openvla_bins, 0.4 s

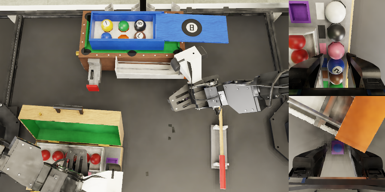R 125 -8 803, -16 -3 99, 90 -42 13, 39. L -162 225 691, 3 32 95, -7 94 -32, 41. Camera 782, -1 -33 -95

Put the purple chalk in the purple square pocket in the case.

128 128 128 128 128 128 162 100 120 112 128 129 125 169
